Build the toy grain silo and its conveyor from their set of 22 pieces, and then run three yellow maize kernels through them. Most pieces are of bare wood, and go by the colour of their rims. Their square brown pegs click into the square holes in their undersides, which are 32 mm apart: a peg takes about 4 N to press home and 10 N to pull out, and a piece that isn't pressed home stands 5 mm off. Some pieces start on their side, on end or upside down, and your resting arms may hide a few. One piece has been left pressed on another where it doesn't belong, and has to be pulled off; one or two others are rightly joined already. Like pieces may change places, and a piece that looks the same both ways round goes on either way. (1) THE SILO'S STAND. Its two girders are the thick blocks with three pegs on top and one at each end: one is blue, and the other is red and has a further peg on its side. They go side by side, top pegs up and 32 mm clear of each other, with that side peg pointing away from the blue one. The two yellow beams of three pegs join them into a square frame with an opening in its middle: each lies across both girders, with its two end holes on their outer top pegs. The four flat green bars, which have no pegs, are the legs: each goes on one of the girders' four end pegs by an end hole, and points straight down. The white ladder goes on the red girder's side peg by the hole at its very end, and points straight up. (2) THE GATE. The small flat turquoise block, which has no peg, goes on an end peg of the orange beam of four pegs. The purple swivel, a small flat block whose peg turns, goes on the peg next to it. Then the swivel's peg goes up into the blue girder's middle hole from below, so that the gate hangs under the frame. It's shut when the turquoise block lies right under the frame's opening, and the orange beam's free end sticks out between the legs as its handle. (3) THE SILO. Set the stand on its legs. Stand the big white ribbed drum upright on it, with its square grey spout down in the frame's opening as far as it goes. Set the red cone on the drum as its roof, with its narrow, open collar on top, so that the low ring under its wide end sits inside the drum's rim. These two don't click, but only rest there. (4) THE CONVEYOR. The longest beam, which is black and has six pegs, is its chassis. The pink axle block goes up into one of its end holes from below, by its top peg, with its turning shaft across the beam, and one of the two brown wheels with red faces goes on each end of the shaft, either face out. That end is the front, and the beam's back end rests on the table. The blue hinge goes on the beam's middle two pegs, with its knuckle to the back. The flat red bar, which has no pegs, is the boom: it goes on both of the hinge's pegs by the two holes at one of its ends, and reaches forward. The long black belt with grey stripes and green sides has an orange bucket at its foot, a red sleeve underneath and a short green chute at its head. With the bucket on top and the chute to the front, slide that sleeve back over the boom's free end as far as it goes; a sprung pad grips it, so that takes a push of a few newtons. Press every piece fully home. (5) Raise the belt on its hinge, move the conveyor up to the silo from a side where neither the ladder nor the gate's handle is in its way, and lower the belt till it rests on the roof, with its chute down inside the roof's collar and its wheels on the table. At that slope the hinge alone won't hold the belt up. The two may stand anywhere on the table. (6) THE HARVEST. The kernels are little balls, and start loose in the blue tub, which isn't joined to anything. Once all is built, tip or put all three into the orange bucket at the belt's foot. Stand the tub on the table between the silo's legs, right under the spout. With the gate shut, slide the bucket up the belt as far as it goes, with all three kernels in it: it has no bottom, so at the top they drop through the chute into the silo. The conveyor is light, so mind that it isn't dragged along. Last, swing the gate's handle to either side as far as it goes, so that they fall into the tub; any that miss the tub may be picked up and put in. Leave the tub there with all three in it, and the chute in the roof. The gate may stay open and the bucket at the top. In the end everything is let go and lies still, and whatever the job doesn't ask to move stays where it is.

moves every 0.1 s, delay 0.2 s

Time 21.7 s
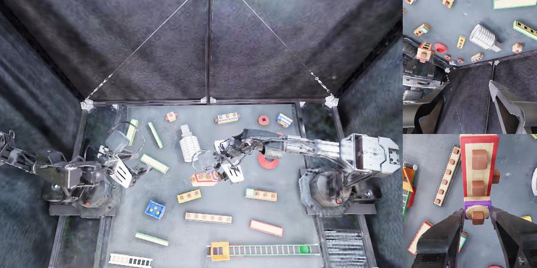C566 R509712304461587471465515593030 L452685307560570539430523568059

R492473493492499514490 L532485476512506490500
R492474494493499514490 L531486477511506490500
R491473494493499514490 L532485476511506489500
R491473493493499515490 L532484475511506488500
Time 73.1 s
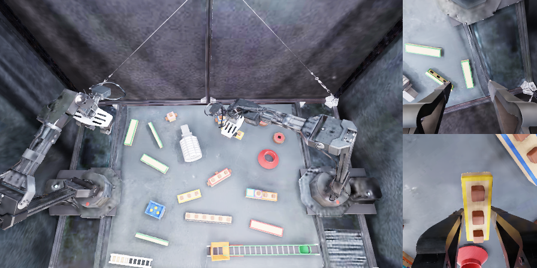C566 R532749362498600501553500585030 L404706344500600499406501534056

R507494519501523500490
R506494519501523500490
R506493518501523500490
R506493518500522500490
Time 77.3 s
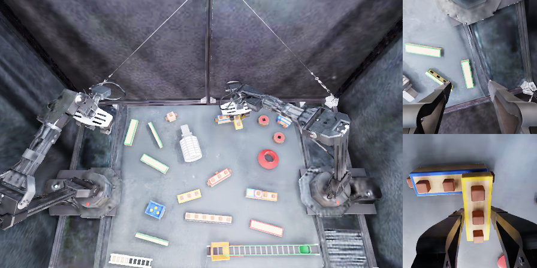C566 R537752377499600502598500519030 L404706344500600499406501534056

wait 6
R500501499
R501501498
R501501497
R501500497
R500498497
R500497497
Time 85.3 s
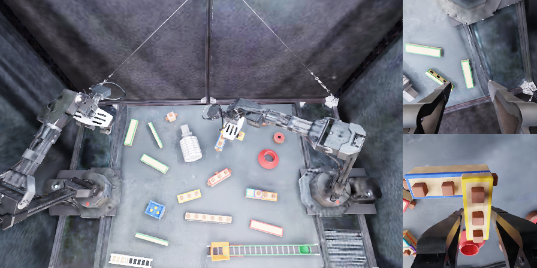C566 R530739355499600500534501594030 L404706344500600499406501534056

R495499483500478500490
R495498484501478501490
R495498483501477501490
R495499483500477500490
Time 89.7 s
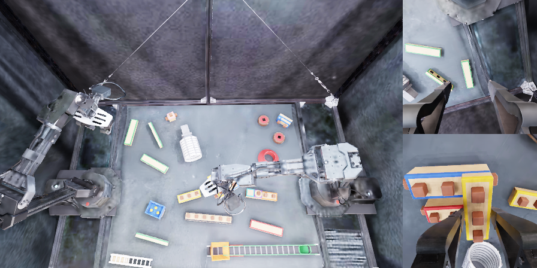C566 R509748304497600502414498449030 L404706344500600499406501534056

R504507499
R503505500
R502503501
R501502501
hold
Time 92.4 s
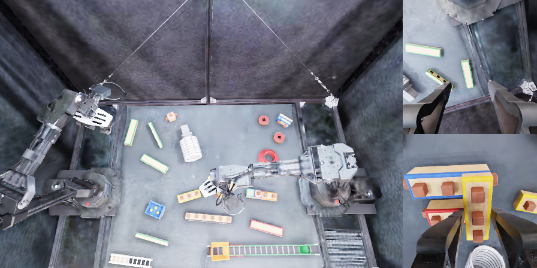C566 R510751304500600503414502449030 L404706344500600499406501534056

R501503499
R501504500
R502504499
R502504499
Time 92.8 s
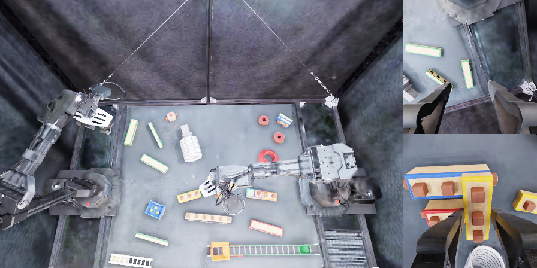C566 R509751304500600503414501449030 L404706344500600499406501534056

R503503499
R502503500
R503503499
R503503499
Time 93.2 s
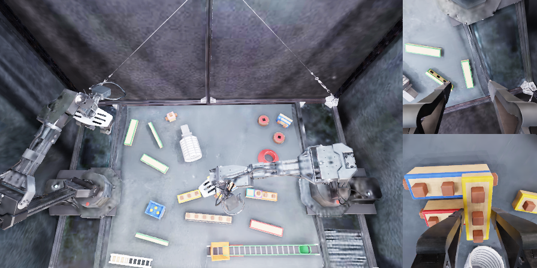C566 R509752304499600503414501449030 L404706344500600499406501534056

R502502500
R502502499
R503503499
R503502499
R504501498
R505502499
R507502498
R507501497
R507501497
R506501498
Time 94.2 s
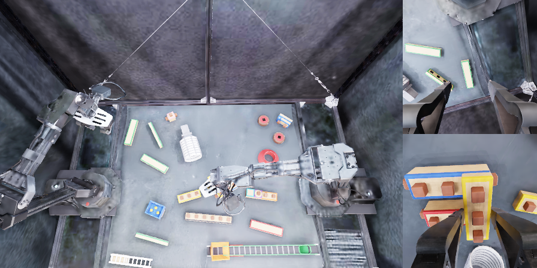C566 R510752304499600503414501449030 L404706344500600499406501534056

R501498499
R500497499
R500497499
R500497499
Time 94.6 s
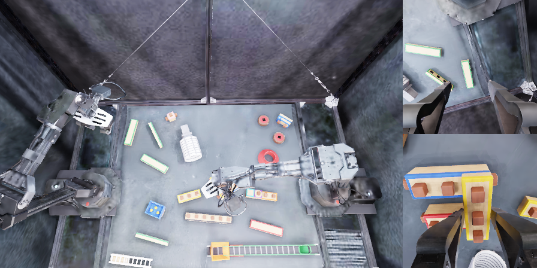C566 R511753304501600503414502449030 L404706344500600499406501534056

R500497500
R499497500
R499497500
R499497500
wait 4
R501502500499500501490
R502505500498500501490
R503507501
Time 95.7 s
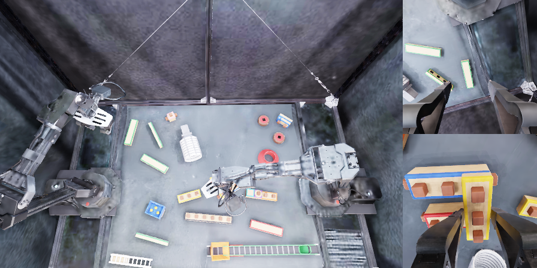C566 R511753304501600503414502449030 L404706344500600499406501534056

R503508502
R503508502
R504511502
R505513502
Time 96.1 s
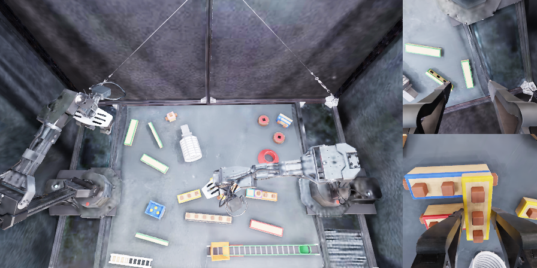C566 R512753303499600502414500449030 L404706344500600499406501534056

R505514502
R505515502
R506516502
R507519502499500497490
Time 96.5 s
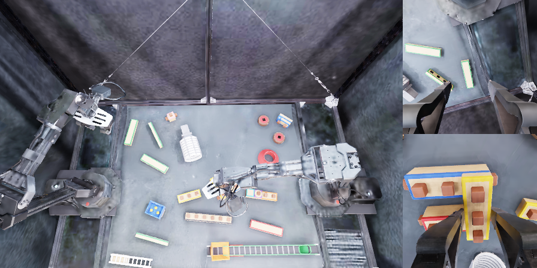C566 R512754303497600501414498449030 L404706344500600499406501534056

R507521502499500497490
R500500500500500500490
R500500500
R501502500
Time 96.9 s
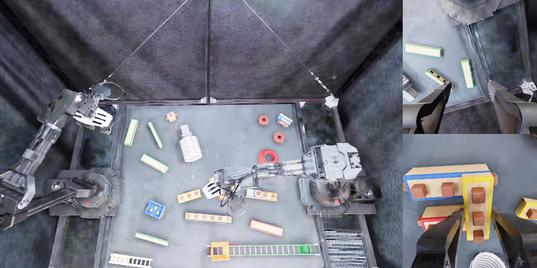C566 R511755303496600501414497449030 L404706344500600499406501534056

R501503501
R501503501
R501503501500500500526
R501503501500500499526
R498500500500500501522
R496497501500500501505
R497481501
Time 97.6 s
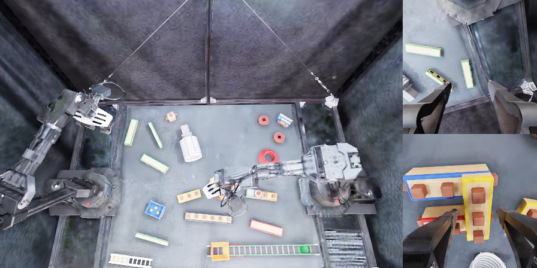C566 R512755303496600501414497449052 L404706344500600499406501534056

R498462500
R494463499500508502500
R489473498499516502500
R487489497499521500500
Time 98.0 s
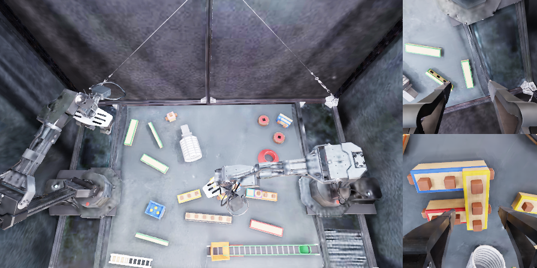C566 R512748303496600501413497451054 L404706344500600499406501534056

R488500495499521498500
R487507495499521498500
R486507496499522499500
R484505496499522499500
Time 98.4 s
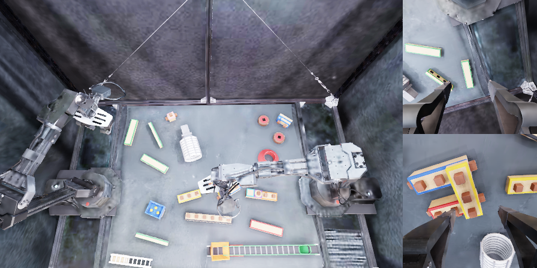C566 R508743302496600501403497474054 L404706344500600499406501534056

R484503497499522500500
R483503496499521500500
R483504496499522500500
R483503496499522500500
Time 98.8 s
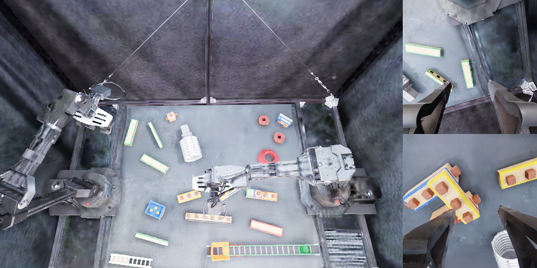C566 R504744302497600501400497503054 L404706344500600499406501534056

R484504496499522500500
R483503495499522500500
R483503495499521500500
R483503495499521500500
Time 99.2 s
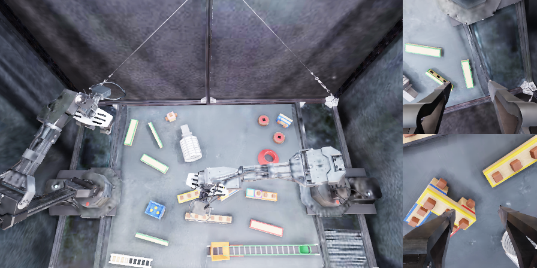C566 R500745301498600500405498531054 L404706344500600499406501534056

R483503496499522500500
R483502495499522500500
R482501495499522501500
R482501495499521501500
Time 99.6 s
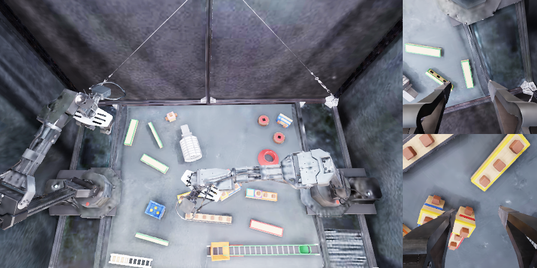C566 R496745300498600500416499554054 L404706344500600499406501534056

R483502495500521501500
R483502495499522500500
R482501495499522501500
R483501496499522501500
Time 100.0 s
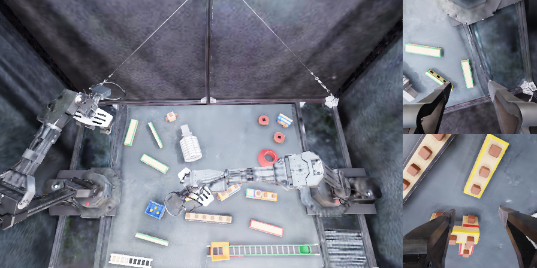C566 R492746299499600500434499575054 L404706344500600499406501534056

R484501496499520501500
R487500497500513501500
R490502497500508501500
R491504497500506501500
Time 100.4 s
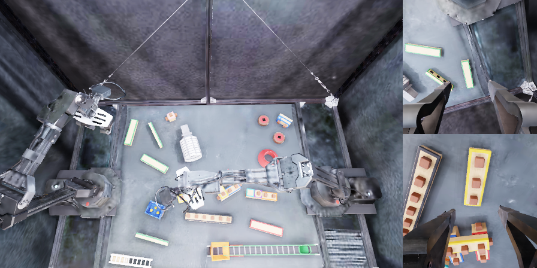C566 R488747297499600499458501591054 L404706344500600499406501534056

R492506498500507501500
R492506499500507502500
R492507498500507502500
R493504498500504502500
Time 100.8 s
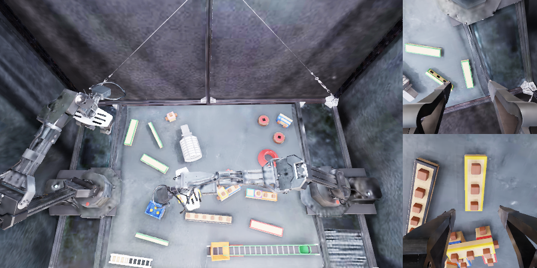C566 R486748297500600499468501595054 L404706344500600499406501534056

R495501498
R495498498
R495498498
R495499498
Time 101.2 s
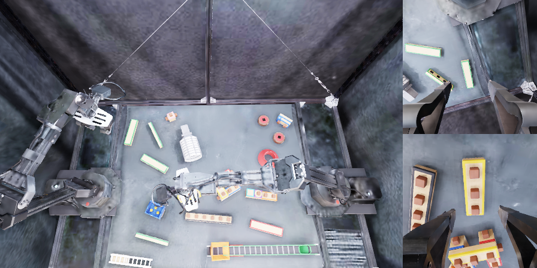C566 R485750296499600499473501596054 L404706344500600499406501534056

R496499499
R497499499
R498499500
hold
hold
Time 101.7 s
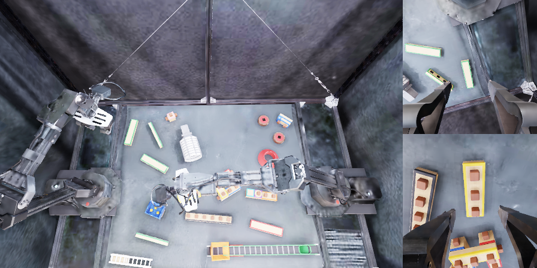C566 R484750296498600499473500596054 L404706344500600499406501534056

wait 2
R501513500500500498500
R502523500
R502527499500500498500
R503524499
R505522499
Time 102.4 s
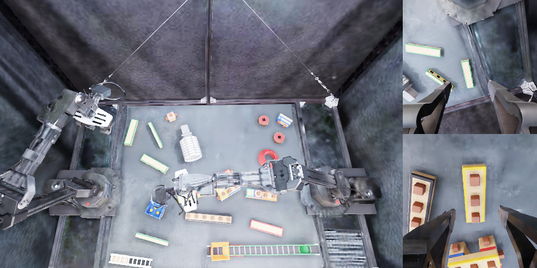C566 R484753296498600499473501596054 L404706344500600499406501534056

R504518499
R505516499
R504514499
R504513499
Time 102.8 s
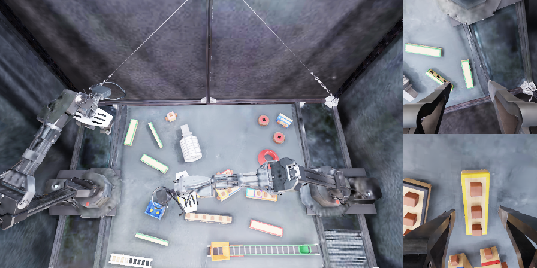C566 R484760296499600499473501596054 L404706344500600499406501534056

R504510499
R502504499
R500500499500500500500
hold
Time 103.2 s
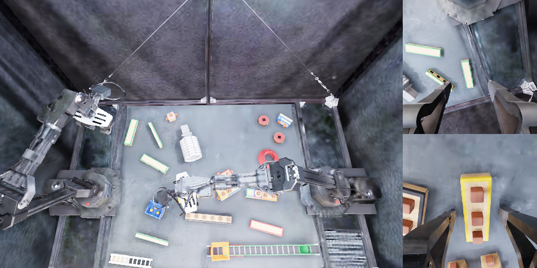C566 R484763296499600499473501596054 L404706344500600499406501534056

hold
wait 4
R501500499500500500460
R501500500500500499460
R502500500500500499460
